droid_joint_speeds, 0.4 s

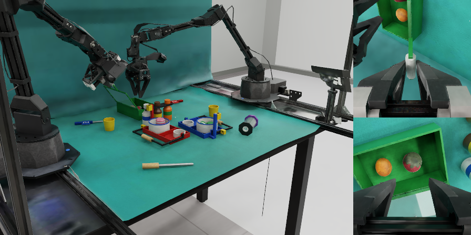R joints -27 36 -23 6 77 163, 210 0 94, -9 3 -100, -98 18 10, 43. L joints 30 -8 39 6 21 105, 213 123 151, 35 -52 -78, -7 82 -57, 11. Camera -876 703 463, 72 -60 -35, -64 -77 0

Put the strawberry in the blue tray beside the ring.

[0.00, 0.01, -0.01, 0.00, 0.00, 0.00, 0.34, 0.00, 0.00, 0.00, 0.00, 0.00, 0.00, 1.00]
